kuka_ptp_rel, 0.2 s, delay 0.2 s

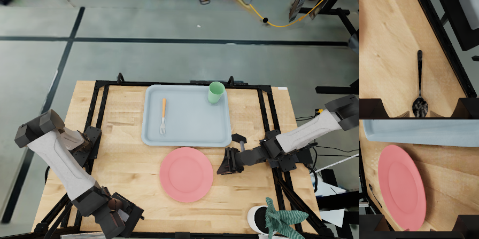R joints 8 75 18 12 14 101, -116 -166 68, -2 72 -69, 7 -69 -72, 33. L joints -36 101 71 -48 -6 -23, -254 255 94, -10 -23 -97, -89 46 -1, 32. Camera -265 35 927, 43 -2 -90, 1 -100 2

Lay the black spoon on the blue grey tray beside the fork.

R: PTP_REL {A1 -0.33, A2 1.17, A3 -0.13, A4 0.81, A5 -0.52, A6 -0.24}
R: GRIP(32.6)
L: PTP_REL {A1 0.00, A2 -0.03, A3 -0.16, A4 0.10, A5 0.00, A6 0.00}
